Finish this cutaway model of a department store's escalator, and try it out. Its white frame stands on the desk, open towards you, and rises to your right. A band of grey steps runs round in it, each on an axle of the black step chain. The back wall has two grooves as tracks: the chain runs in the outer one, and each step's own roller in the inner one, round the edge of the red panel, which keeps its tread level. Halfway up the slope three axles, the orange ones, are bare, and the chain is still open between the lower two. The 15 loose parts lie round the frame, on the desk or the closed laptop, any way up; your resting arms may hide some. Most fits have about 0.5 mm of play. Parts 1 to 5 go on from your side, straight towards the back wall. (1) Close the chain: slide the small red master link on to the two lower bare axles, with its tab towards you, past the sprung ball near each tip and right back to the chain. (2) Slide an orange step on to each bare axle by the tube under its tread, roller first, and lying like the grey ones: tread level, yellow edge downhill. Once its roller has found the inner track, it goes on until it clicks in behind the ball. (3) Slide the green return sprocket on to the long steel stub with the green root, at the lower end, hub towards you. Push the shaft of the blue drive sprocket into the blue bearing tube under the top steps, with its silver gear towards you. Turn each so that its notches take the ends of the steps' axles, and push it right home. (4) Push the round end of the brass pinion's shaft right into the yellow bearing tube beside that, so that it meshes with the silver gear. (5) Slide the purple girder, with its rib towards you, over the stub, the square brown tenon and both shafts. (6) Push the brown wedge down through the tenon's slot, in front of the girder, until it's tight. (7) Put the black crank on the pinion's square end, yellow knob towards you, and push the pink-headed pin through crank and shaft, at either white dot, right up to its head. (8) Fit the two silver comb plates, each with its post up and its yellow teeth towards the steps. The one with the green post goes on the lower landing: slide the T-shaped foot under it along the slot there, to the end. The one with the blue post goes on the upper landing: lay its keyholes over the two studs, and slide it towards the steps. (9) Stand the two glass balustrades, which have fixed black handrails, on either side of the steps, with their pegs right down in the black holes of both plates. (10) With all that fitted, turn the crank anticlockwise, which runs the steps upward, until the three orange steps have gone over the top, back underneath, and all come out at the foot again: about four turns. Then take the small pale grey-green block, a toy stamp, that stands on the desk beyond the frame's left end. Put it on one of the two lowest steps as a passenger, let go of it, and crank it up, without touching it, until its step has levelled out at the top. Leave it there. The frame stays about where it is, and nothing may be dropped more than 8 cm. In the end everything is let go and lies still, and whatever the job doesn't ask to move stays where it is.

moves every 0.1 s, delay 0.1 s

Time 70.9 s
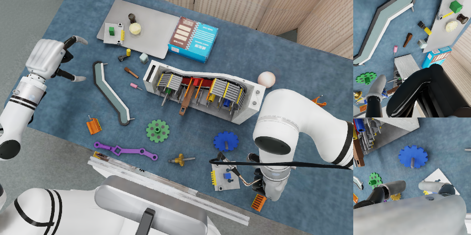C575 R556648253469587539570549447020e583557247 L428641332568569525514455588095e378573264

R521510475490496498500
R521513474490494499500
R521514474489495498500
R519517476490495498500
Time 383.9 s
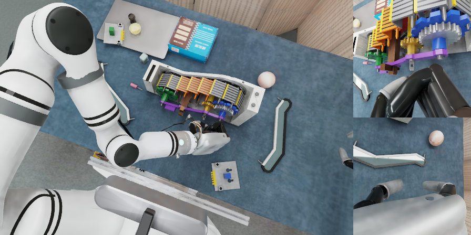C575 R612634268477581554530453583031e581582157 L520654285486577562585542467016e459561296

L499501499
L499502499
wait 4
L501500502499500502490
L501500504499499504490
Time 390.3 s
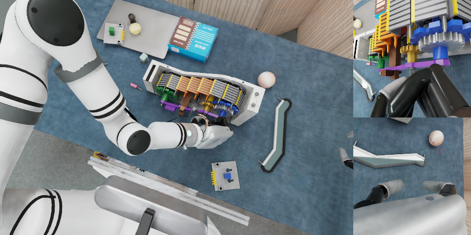C575 R612634268477581554530453583031e581582157 L521654289480578560582547467016e460554295

hold
hold
L501500502
L501500503
L502499505
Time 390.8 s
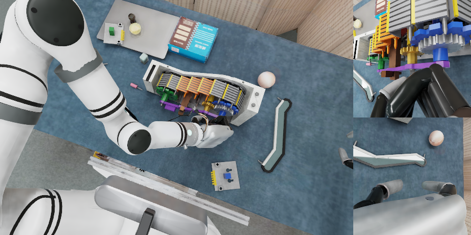C575 R612634268477581554530453583031e581582157 L521654289480578560582547467016e459554295

L503500506
L502500506
L502499505
L502499505
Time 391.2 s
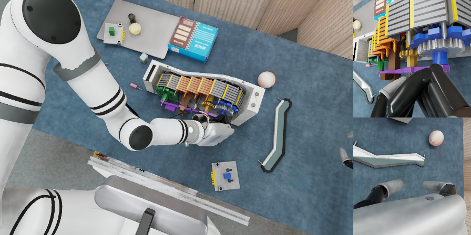C575 R612634268477581554530453583031e581582157 L522655290480578559582547466016e459553295

L500500500500500500490
hold
L500499500
hold
L500499502
L500499503501498499490
L500499502
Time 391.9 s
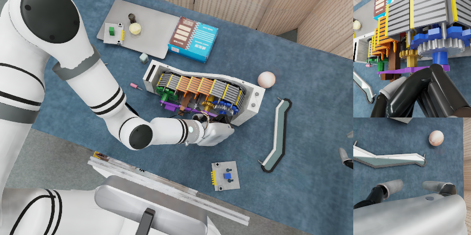C575 R612634268477581554530453583031e581582157 L522654290480578559582547467016e459553295

hold
hold
hold
hold
hold
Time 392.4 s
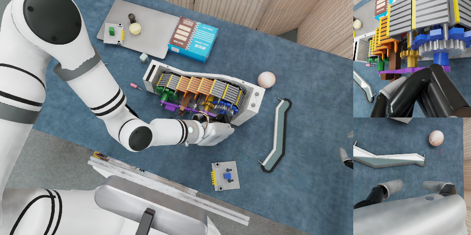C575 R612634268477581554530453583031e581582157 L522654290480578559582546467016e459554295

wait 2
L499500499
L498499497
L498500497501500500490
L499501498503501499490
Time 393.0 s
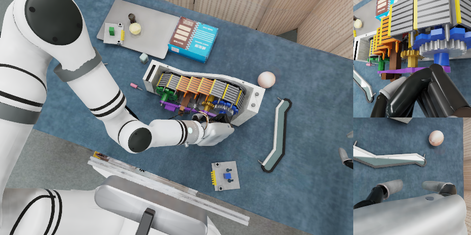C575 R612634268477581554530453583031e581582157 L521654290479578560583546469016e459554295

L500501498
L500501498
L499500498
L499500498
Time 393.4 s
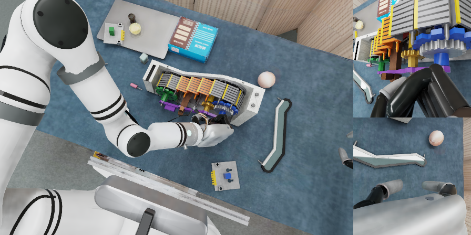C575 R612634268477581554530453583031e581582157 L521654290480576562583546469016e460555295

L499501498
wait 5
L500500500
L501500501
L502500502
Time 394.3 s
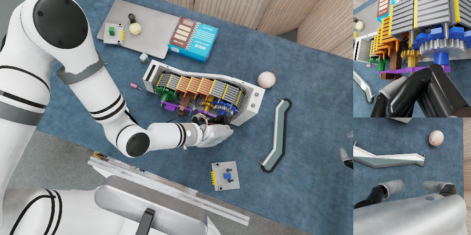C575 R612634268477581554530453583031e581582157 L521654290481576562583546469016e460555295

L502500504
L502499505
L502499505
L502499505
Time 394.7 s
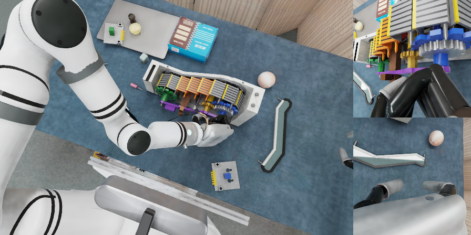C575 R612634268477581554530453583031e581582157 L522654291481576562583547468016e460555295

L502499505
L502499504
L502499503
L501499503
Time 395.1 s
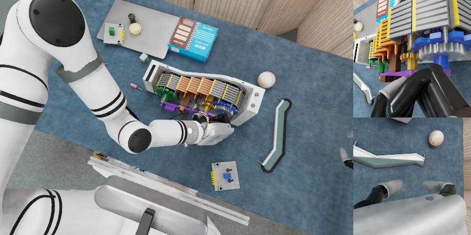C575 R612634268477581554530453583031e581582157 L522655291481576562583547468016e459555295

L501499503
L501499503
L501499503
L501499503
L501499503
L500500500
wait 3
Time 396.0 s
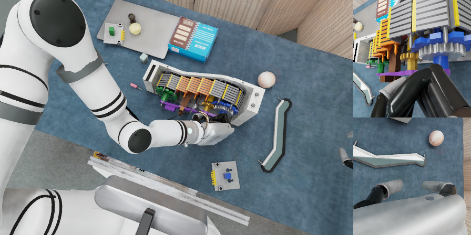C575 R612634268477581554530453583031e581582157 L522655291481576562583546468016e459555295

hold
L500500500498500498490
L500500500497500495490
L500500500496500491490
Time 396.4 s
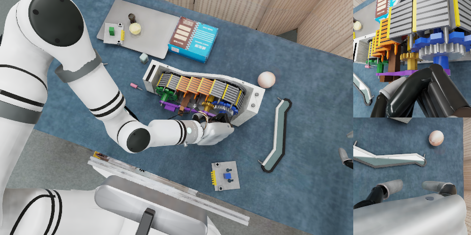C575 R612634268477581554530453583031e581582157 L522655291483578560584543468016e455558297

L500500500495500488490
L500500500493500485490
L500500500492500483490
L500500500492500482490e433547497
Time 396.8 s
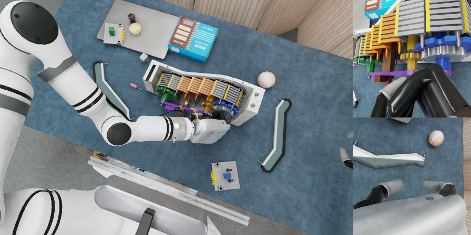C575 R612634268477581554530453583031e581582157 L522654291500585553591522465016e437571299

L500500500492501482490e433550486
L499500501492500482490
L500500501494500483490
L500500500495501483490
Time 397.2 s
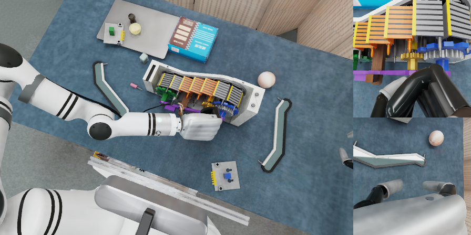C575 R612634268477581554530453583031e581582157 L522654291523588542593492465016e417587293

L500500500495501483490
L500499500495501483490
L501499500494500483490
L501499500494500483490
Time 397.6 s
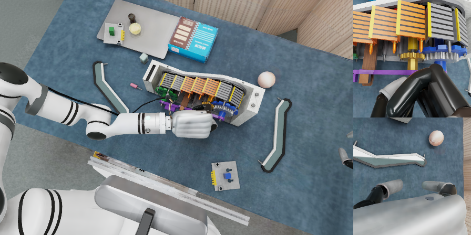C575 R612634268477581554530453583031e581582157 L522654291542584535589469466016e415595289

L501499500494500484490
L501500500495500486490
L501500501495499488490
L501499501496499491490
